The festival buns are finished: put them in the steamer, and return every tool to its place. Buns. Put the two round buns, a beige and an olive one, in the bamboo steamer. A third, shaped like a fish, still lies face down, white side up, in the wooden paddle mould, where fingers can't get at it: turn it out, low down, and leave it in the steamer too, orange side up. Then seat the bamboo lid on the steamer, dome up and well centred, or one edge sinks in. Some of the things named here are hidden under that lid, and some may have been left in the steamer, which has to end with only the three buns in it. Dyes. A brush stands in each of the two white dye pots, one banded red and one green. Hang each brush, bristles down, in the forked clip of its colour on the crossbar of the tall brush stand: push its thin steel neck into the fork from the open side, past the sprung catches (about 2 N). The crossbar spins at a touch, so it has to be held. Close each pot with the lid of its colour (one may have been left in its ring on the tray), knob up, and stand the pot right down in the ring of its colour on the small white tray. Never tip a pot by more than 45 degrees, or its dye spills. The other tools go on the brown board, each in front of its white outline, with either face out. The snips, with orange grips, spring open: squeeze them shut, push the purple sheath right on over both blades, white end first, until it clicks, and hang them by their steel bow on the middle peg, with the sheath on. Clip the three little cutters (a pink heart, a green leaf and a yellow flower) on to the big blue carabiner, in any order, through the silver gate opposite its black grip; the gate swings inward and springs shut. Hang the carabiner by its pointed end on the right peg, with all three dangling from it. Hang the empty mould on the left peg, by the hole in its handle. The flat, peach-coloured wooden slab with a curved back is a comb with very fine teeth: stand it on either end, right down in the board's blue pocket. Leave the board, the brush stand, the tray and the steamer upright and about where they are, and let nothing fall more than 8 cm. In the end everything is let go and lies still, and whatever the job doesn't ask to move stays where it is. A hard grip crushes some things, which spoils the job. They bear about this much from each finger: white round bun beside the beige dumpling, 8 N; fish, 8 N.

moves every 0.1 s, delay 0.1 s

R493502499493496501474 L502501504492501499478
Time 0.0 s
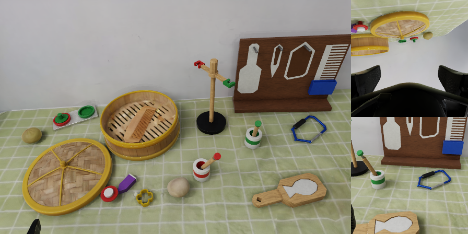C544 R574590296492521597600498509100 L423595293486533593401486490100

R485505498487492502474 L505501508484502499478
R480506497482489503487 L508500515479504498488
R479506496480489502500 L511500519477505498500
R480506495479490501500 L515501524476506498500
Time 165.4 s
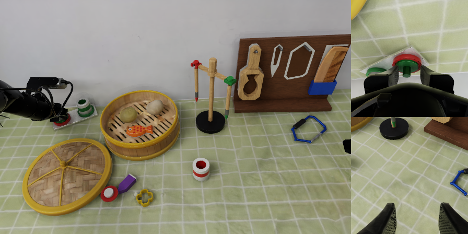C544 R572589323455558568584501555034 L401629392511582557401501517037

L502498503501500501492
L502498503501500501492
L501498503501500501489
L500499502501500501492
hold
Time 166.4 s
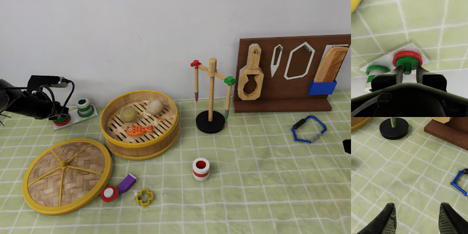C544 R572589323455558568584501555034 L402628393510581558401500517021

L500501499500500500488
L500501499500500500490
L499500499500500500492
L500501499499499499495
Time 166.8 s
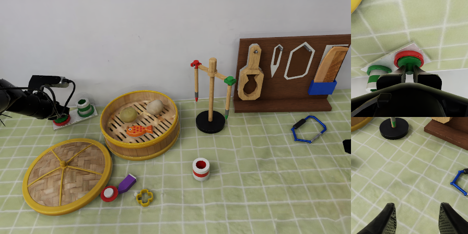C544 R572589323455558568584501555034 L402628394510581558402500518012

L499500499500499499495
hold
hold
hold
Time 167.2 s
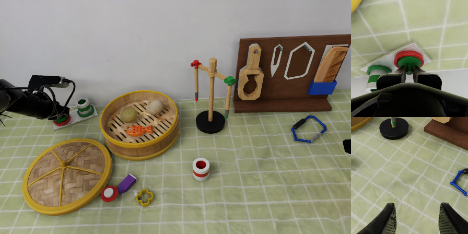C544 R572589323455558568584501555034 L402628394510581558402500517012

hold
L500493499
L500486499
L500475499
L500465499
L503457502
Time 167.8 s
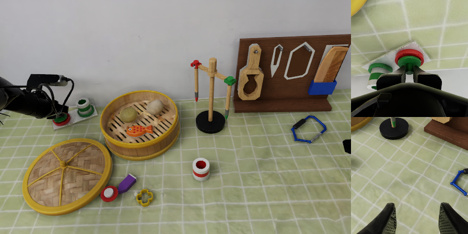C544 R572589323455558568584501555034 L402625393511581558401501517012

L506453505
L517464510
L528475514
L535486516
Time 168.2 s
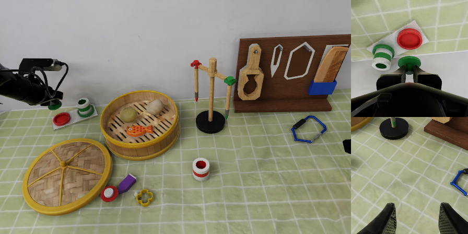C544 R572589323455558568584501555034 L403614395510581558401501516012

L535492516
L528498513
L522502510
L517503508
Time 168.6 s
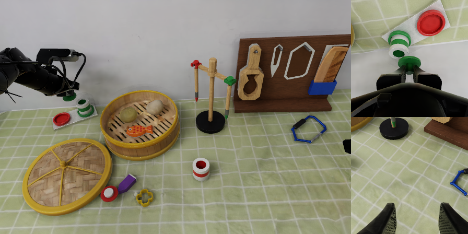C544 R572589323455558568584501555034 L413611399510580559401500517012

L514503507
L512502507
L509500506
L507502504
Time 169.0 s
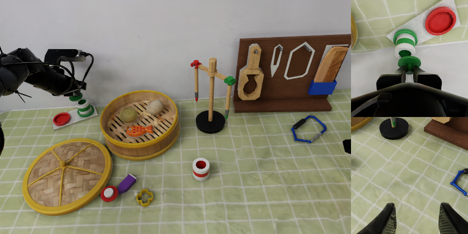C544 R572589323455558568584501555034 L417613401510581558401501516012

L504504503
L503506502
L502507502
L502505503
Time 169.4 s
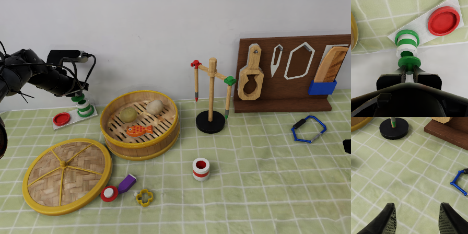C544 R572589323455558568584501555034 L418615401510581558401501516012

L503503503
L503501503
L503499503
L503499503
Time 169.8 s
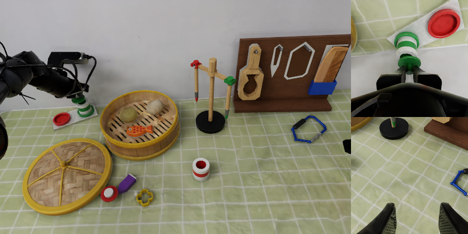C544 R572589323455558568584501555034 L418616401510581558401501516012

L503499503
L503499503
L501498502
L500498502
L499497501
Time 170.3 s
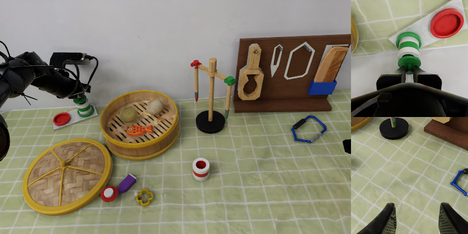C544 R572589323455558568584501555034 L419616401510581558401501516012

L499498501
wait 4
L501501500
L501502500
L501503500
L502504500
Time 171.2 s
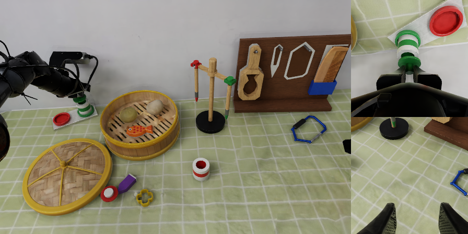C544 R572589323455558568584501555034 L419616402510581558401500516012

L502506499
L502507499
L501508498
L501510498
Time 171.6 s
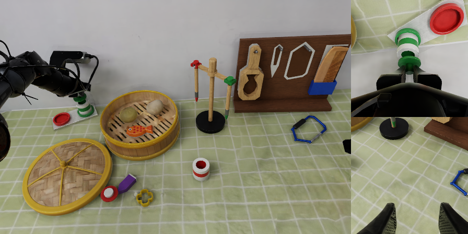C544 R572589323455558568584501555034 L419616403510580559401500516012

L501512497
L501513497
L502512497
L502509498
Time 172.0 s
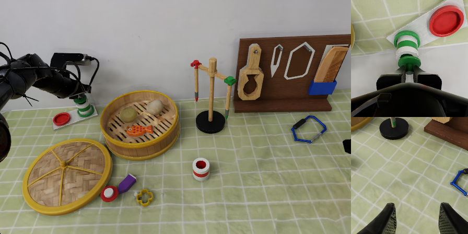C544 R572589323455558568584501555034 L419617403509580559401499516012

L502508497
L503508497
L503508497
L503508497
L502507497
L502507497
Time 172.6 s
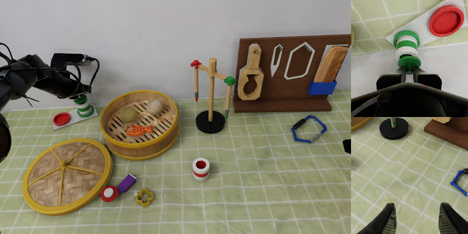C544 R572589323455558568584501555034 L419617403509580560401499516012

L502507497
L502507497
L502507497
L501506497
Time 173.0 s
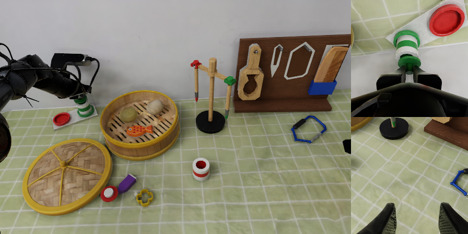C544 R572589323455558568584501555034 L419617403509579560401499517012

L502503497503500502490
L502501496508500505490
L502499496510501506490
L502498496509501507490
L502498496506501504490
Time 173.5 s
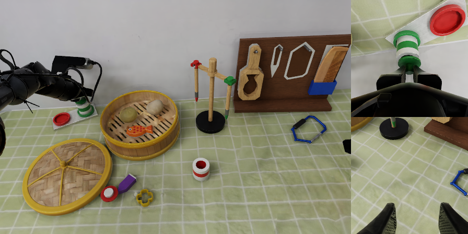C544 R572589323455558568584501555034 L419617402506574567402493516012

L502499496503500502490
L501498497500500501490
L501497498
L500498499496501499490
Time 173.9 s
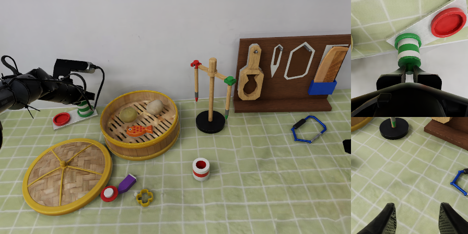C544 R572589323455558568584501555034 L420618401504572569402491515012

L500499500494501498490
L499499501493501497490
L498499502493501497490
L497501501492501497490
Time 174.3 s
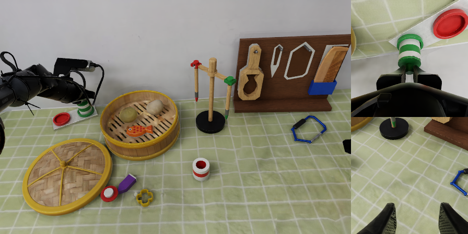C544 R572589323455558568584501555034 L420618401507576565402495517012

L497501501492500497490
L498500500494500498490
L498500500497500499490
hold
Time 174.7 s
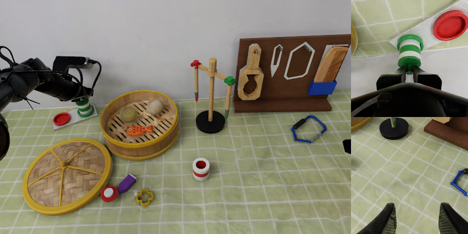C544 R572589323455558568584501555034 L420619402510580560401499517012

hold
hold
L498499500
hold
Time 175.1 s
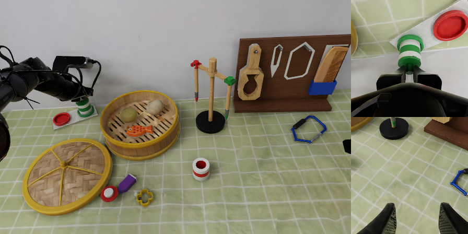C544 R572589323455558568584501555034 L420619402510580559401500517012

hold
L499499500500500501523
L500499500500500501523
L500498501500500501517
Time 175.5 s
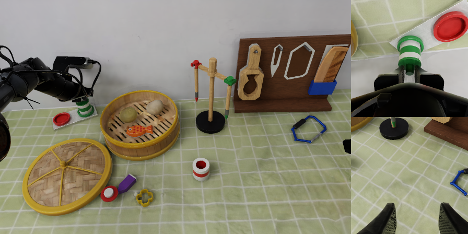C544 R572589323455558568584501555034 L420619401510581558401500517024

L499496502
L499496502
L499496502
L499496502
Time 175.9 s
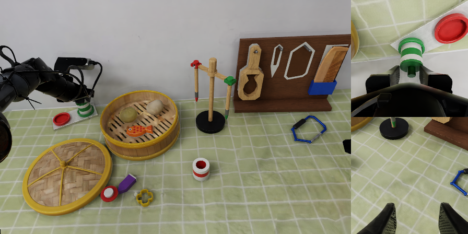C544 R572589323455558568584501555034 L420620401510581558402500517033

R493499496496507503491 L498484496501500500506
R485499493493514505491 L498472490500499500506
R482499491492517508494 L499473475498497499500
R484500491493517509500 L499477464496495499500
R487500492494515509500 L499485460495494499500
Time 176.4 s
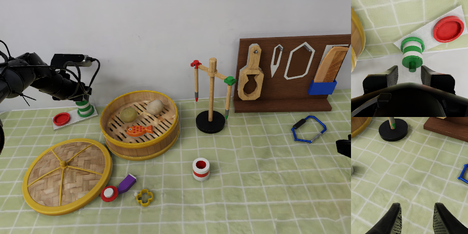C544 R567589321460560570590509544025 L421615396510583555401501516039

R486500492496514510500 L499490459495494500500
R487500493497514510500 L499491459496493501500
R487500493497514510500 L500491460497493501500
R488499494498513511500 L501491460498494501500
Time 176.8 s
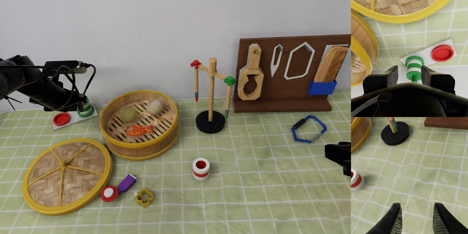C544 R561589318463559572593522530025 L420614381506588548400502509039

R488499494499512512500 L502492460499494501500
R488499495500511512500 L503492460499494501500
R488498495500510513500 L503493460499494501500
R489497495501510514500 L503493460500495501500
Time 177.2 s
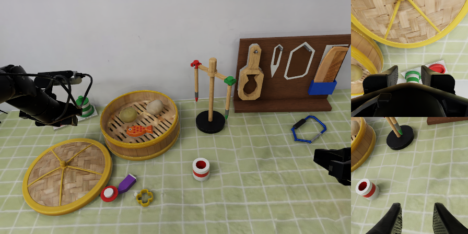C544 R556589315464556574592536517025 L421613367502590543400502502039

R489497495501509514500 L503493460500495501500
R489497495501509514500 L503494460501495501500
R488496495501508515500 L503494460501495501500
R489496496501507514500 L502494464502496501500
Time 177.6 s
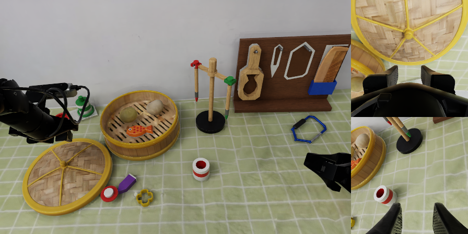C544 R551589313462551577586551508025 L421613352499592540400501496039

R487496495501507517500 L502494468502497501500
R485496494501507520500 L502495471503497501500
R484496494500508524500 L502495482503498501500
R485495495499507525500 L501495492503499501500
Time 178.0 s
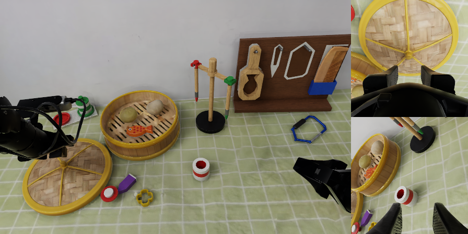C544 R546590310459545579575566502025 L422612341497592539400500492039

R484494495499505525500 L501495500503500501500
R483494494498503525500 L501496502503500500500
R482494493498502525500 L501496502
R481495494497502524500 L501496501
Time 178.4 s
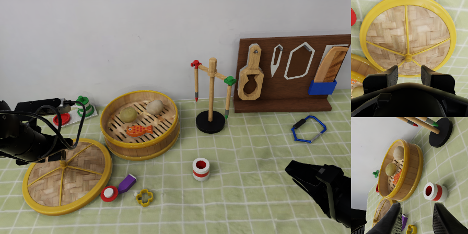C544 R541588308453535581553585494025 L422612339496592540400500491039

R487497496498501516500 L501497501
R489496497498501514500 L501498501
R489497497498500514500
R488498496498500514500
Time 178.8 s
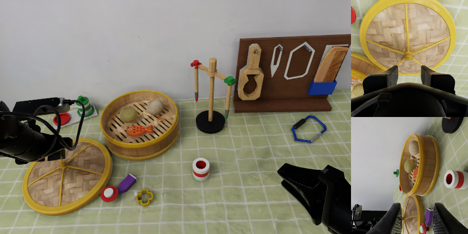C544 R537588306448528581534593489025 L422611340496591542400499491039

R491498497500500510500
R492497498500499508500
R493497498499500509500
R491498497497499510500
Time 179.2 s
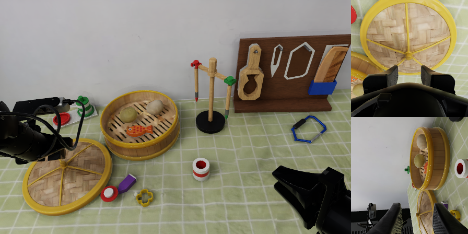C544 R534588305445524580522597486025 L422611340496591542400500491039

R490498496498499511500
R493498497499499508500
R495498499501499504500
R497498500
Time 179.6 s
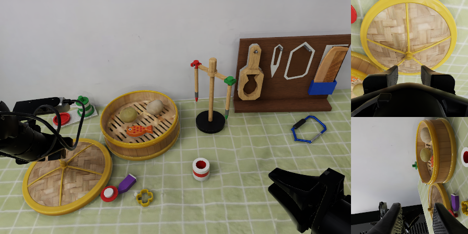C544 R532588304443521580511598482025 L422611340496591542400500491039

R497498499
R498498499
R498498500
hold
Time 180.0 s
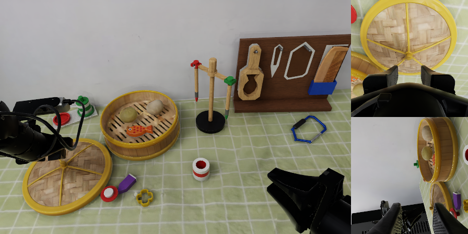C544 R531587304443520579511598482025 L422611340496591542400500491039

hold
hold
hold
hold
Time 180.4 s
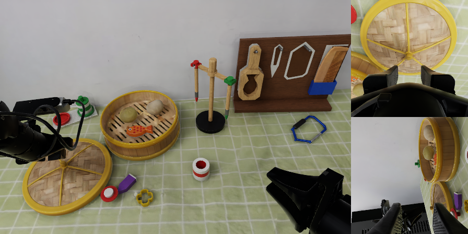C544 R531587304442520579511598484025 L422611340496591542400500491039

L500509502
L499517504
L499517503
L499519503
L500518503
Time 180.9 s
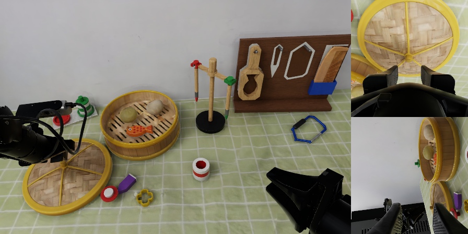C544 R531587304442520579511598484025 L422614341496590543400500491039

L500518503
L500517503
L500514502
L500513502
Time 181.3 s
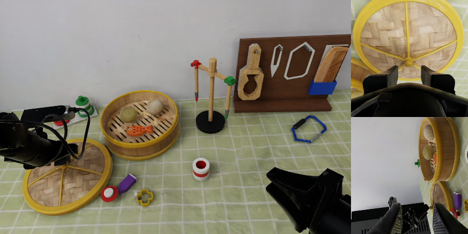C544 R531587304442520579511598484025 L422618342496590543400500491039

L500513501
L500514501
L500513501
L500510501
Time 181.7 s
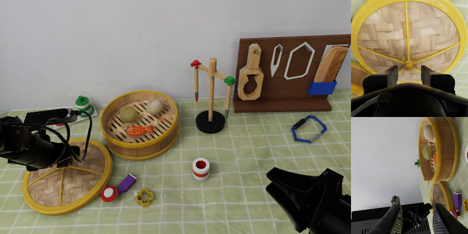C544 R531587304442520579511598484025 L422621342496590543400500491039

L500507500
L500506499
L500505499
L500505499499500500484
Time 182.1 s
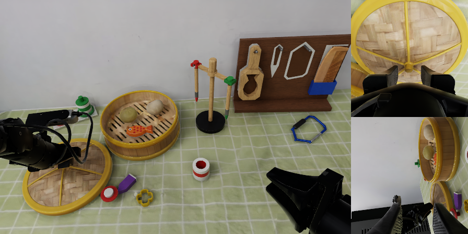C544 R531587304442520579511598484025 L422622342496590543400500491039

L500505499499500500484
L500504499499500500491
L500503499
hold
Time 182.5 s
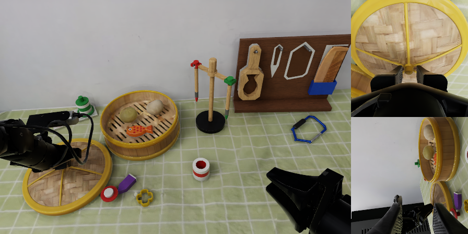C544 R531587304442520579511598484025 L422623342496590542400500491024

hold
L500500500500500500476
L500500500500500500476
L499500500500500500488
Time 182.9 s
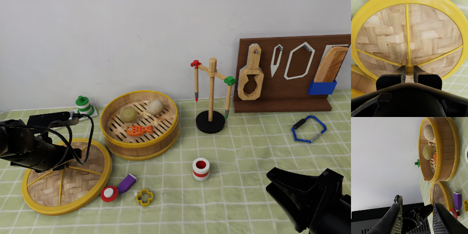C544 R531587304442520579511598484025 L422623342496591542400500491013

L499500500500500500488
L499500500500500500488
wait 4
L500488500
L500477500
L495464499
L490453501502499501490
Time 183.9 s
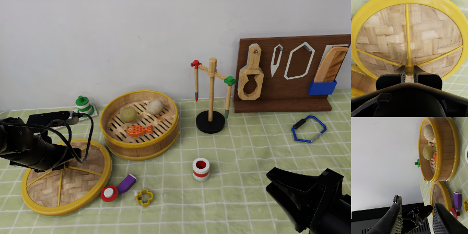C544 R531587304442520579511598484025 L422621341497591541400500491013

L477449502506495502490
L468449503508492502490
L477453511508495502490
L492457519507499502490
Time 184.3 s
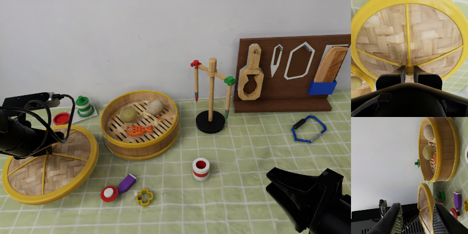C544 R531587304442520579511598484025 L416608342494589545401500486013

L514470524503505501490
L528481524500509501490
L530491520497509500490
L532496518496509500490
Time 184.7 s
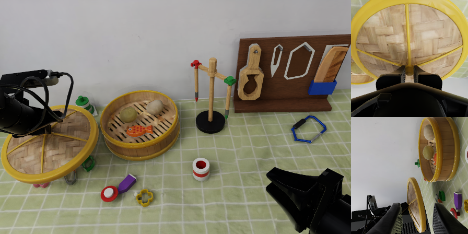C544 R531587304442520579511598484025 L420599350496587548400500491013

L533496520497509500490
L531495518498508500490
L532495519498508501490
L534495520498508501490
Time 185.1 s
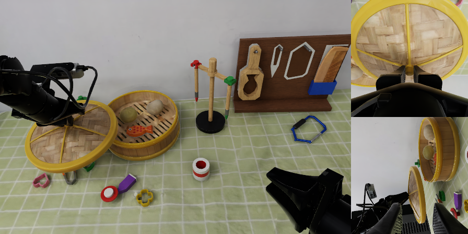C544 R531587304442520579511598484025 L431600356501589545400501502013

L531495519498507501490
L532494519498507501490
L533494520499507501490
L530494518499506501490
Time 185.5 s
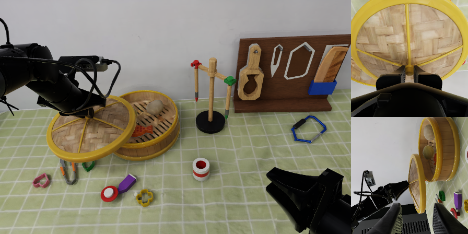C544 R531587304442520579511598484025 L442600363505591542401500511013

L531494519499506500490
L533494520499506500490
L530494518500505501490
L528494516501504501490
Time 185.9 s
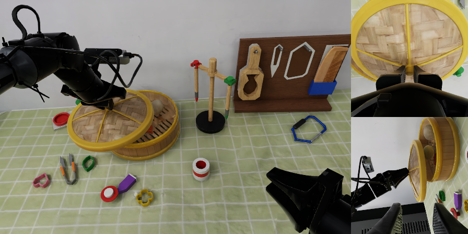C544 R531587304442520579511598484025 L451601368508591540402501518013

L524494514501503501490
L520493513501503501490
L516493511
L513493509501502500490
